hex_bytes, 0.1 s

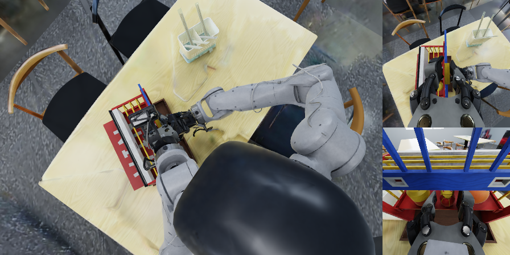R -119 1041 143, -88 12 -46, -46 0 89, 51. L -104 841 171, -34 58 74, 89 -5 44, 14. Camera 1179, 0 99 16, 100 0 0

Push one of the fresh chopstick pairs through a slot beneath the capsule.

7F77FB74B800800800936800800800800800800F50
